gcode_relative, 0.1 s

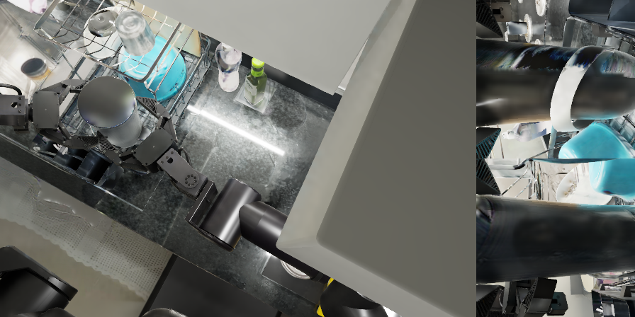R 348 386 295, 25 97 -8, -97 25 5, 103. L 349 417 233, 53 -71 -47, 84 53 14, 103. Camera 216 15 1012, 22 12 -97, 47 -88 0

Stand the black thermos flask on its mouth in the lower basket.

T1 G91 G1 X-0.9 Y-2.7 Z0.4
T2 G91 G1 X0.7 Y4.6 Z0.1 A-1.2 B0.4 C0.1 S62.1
